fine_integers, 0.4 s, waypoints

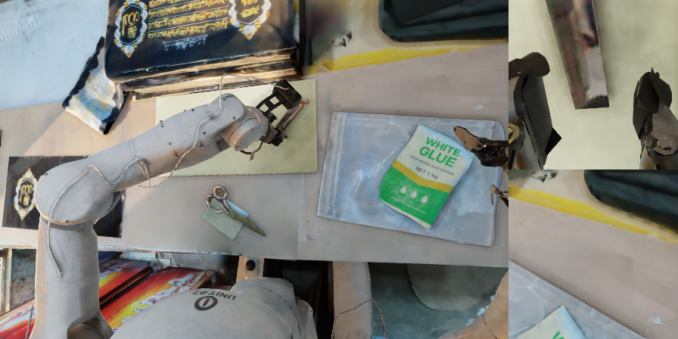R 455 -442 237, 89 37 -27, 39 -92 2, 120. L 475 -13 48, 14 -12 -98, -73 -69 -2, 45. Camera 300 -199 818, 8 30 -95, 3 -95 -30
45520,-44166,23672,-22812,-4822,-17424,12020,47511,-1318,4773,28193,-12179,2691,4515

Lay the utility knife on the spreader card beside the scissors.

45520,-44166,23672,-22812,-4822,-17424,12020,50873,-3123,4669,28936,-9829,3035,4638
